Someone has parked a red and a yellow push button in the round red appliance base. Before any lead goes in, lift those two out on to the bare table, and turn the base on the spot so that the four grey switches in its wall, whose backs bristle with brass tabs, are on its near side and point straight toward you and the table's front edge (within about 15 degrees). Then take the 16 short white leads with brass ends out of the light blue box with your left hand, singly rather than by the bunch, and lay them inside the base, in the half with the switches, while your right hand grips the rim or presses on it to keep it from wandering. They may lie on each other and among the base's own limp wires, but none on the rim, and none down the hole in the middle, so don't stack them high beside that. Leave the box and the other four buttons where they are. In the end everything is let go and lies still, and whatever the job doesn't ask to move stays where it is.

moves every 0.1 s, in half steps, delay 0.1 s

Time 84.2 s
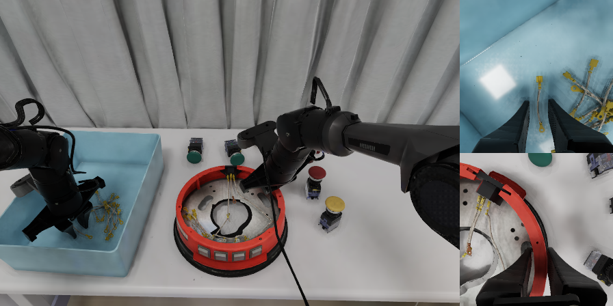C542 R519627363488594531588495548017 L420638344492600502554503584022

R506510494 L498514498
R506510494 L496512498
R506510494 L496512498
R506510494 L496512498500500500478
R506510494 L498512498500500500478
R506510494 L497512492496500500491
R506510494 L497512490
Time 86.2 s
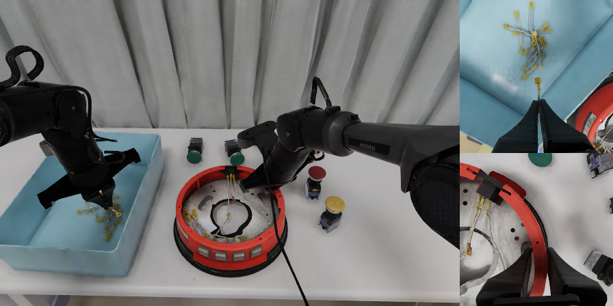C542 R519627363488594531588495548017 L443613341501599511580493559002

R506510494 L501478512508496497499
R506510494 L503478512508496497499
R506510494 L503478512508496497499
R506510494 L505478510508498497499
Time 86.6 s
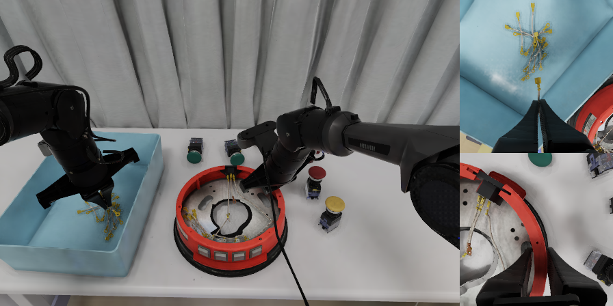C542 R519627363488594531588495548017 L442613341501599511580493560002

R506510494 L505478510508498497499
R506510494 L503480510508498497499
R506510494 L503484510506498496499
R506510494 L503490508
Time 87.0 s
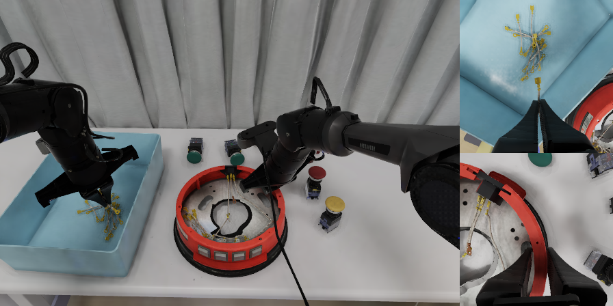C542 R519627363488594531588495548017 L442612341501599513579491560002

R506510494 L504494506
R506510494 L502496504
R506510494 L502498504
R506510494
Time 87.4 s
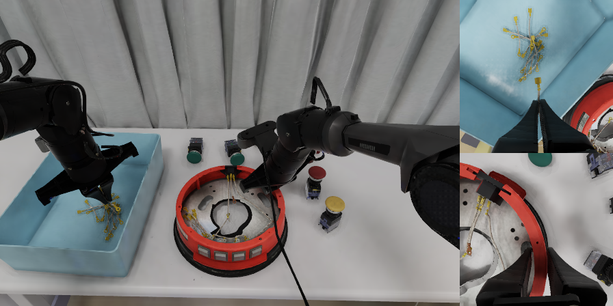C542 R519627363488594531588495548017 L443611342502599514579490561002

R506510494
R506510494
R506510494
R506508496 L566492498502506500499
R506510494 L631484496504510498499
R506510494 L675492493504514498499
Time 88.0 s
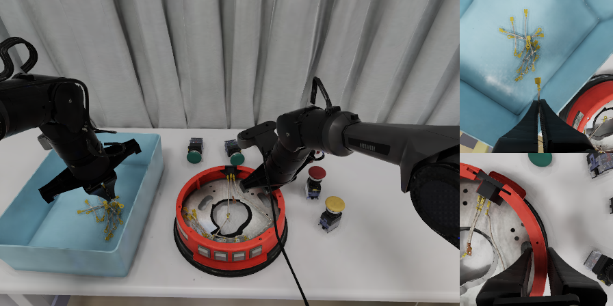C542 R519627363488594531588495548017 L451608343504598517579486559002

R506510494 L679510487502514500499
R506510494 L661526488502512502499
R506510494 L649534491502512504499
R506508496 L583540487495508508499
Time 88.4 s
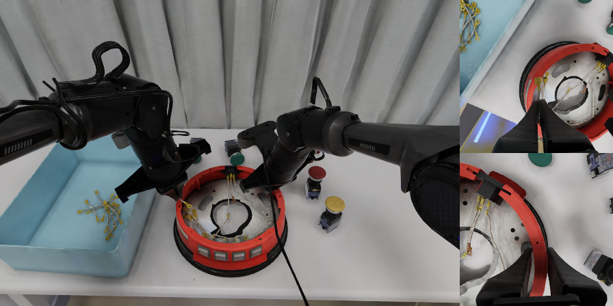C542 R519627363488594531588495548017 L478610342508598519583483553002

R506510494 L523544481489502513499
R506510494 L473562478481500519499
R506510494 L451580479475500522499
R506510494 L461578485483502517499
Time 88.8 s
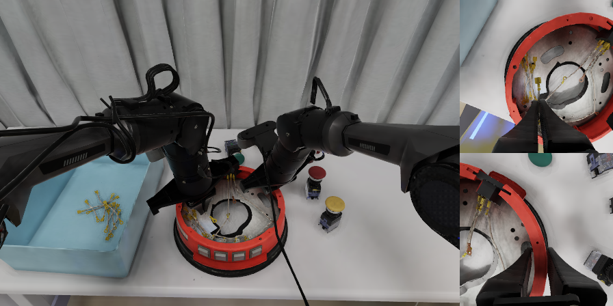C542 R519627363488594531588495548017 L485617340504599513584489553002

R506510494 L473570490491502511499
R506508494 L485544491497502508499
R506510494 L490524495500502506499
R506510494 L492506497498502506499
